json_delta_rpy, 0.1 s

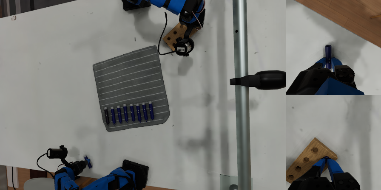R -213 -203 28, -1 1 -100, -99 12 1, 4. L 223 314 12, 1 0 -100, 85 52 1, 11. Camera -263 -25 665, 34 7 -94, -94 -1 -34

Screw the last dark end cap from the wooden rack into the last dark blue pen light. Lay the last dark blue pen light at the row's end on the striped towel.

{"right": {"grip": 0.00}, "left": {"position": {"x": -0.3, "y": -0.5, "z": 11.5}, "rotation": {"roll": 0.0, "pitch": 1.2, "yaw": -2.0}, "grip": 0.00}}
